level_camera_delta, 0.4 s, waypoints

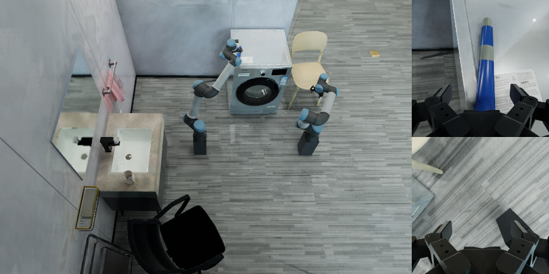R 1147 2686 2106, -1 100 -2, 73 -1 -68, 85. L 305 2361 2389, 25 86 44, 97 -21 -13, 85. Camera 3286, 0 86 51, 100 0 0

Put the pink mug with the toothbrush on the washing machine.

L327473533506474502501
